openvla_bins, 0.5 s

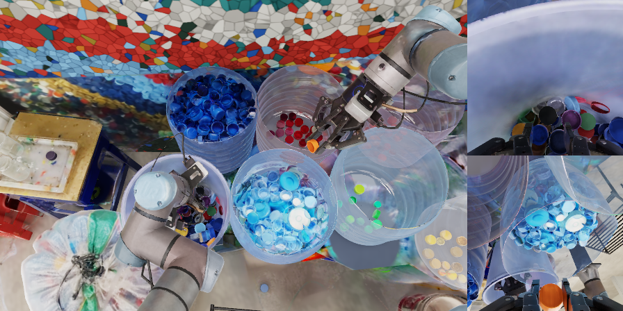R 185 -24 679, -56 67 49, 45 74 -49, 28. L -120 109 898, 12 13 98, 65 74 -18, 40. Camera 1005, 0 -38 -92

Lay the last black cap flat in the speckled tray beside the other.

147 120 130 132 147 122 1 128 129 133 127 128 124 116
